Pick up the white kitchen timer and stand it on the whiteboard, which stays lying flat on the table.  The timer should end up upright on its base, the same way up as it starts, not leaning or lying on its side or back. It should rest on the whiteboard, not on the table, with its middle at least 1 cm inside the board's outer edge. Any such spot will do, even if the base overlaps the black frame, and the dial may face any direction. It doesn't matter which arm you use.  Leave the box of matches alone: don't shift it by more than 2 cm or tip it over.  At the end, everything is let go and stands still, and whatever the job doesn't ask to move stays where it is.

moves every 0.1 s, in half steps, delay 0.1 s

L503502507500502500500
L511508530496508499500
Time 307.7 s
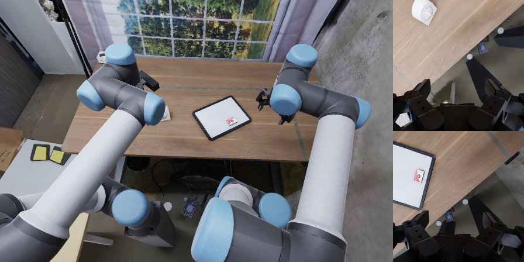C560 R573670364502600503572501431085 L447674363500600498574499432085

L519520563491518499500
L529538604487528498500
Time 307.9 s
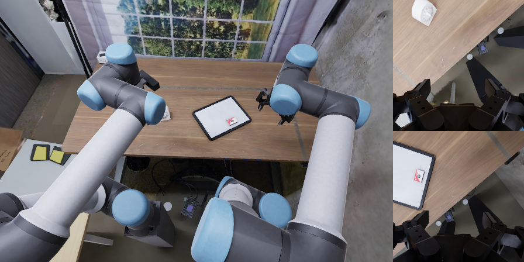C560 R573670364502600503572501431085 L448674364500600498572498431085

L538564644482538494500
L541594678479548492500
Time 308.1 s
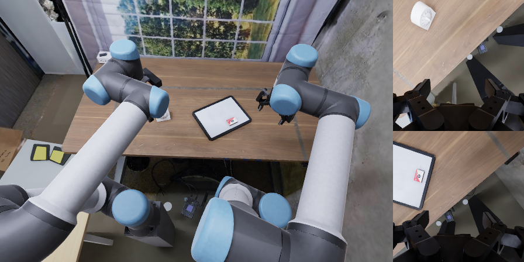C560 R573670364502600503572501431085 L450676371500600495568496427085

L537628700476554488500
L529662712476556485500
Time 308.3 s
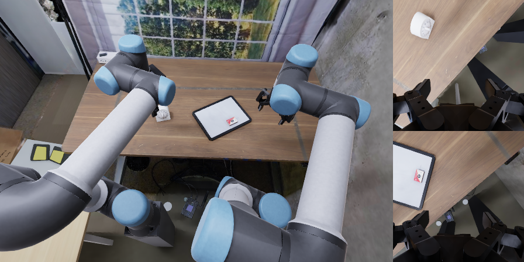C560 R573670364502600503572501431085 L453682382501599490560491420085

L518636665479544488500
L508656658480542486500
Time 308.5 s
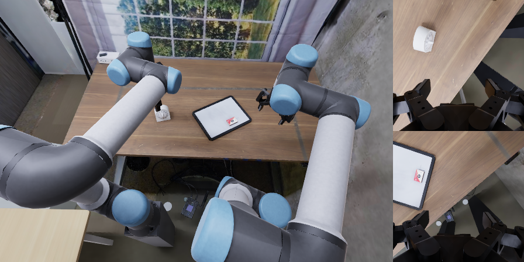C560 R573670364502600503572501431085 L455691395503599485550486415085

L499668646482540485500
L493678637483540483500
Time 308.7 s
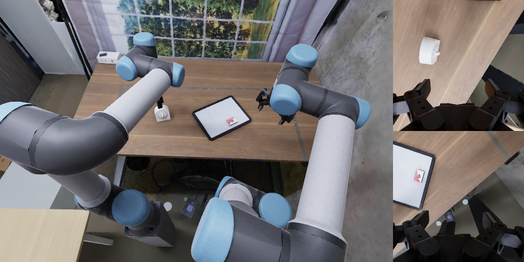C560 R573670364502600503572501431085 L455699403504598481542481411085

L489672622484536484500
L489642592488528486500
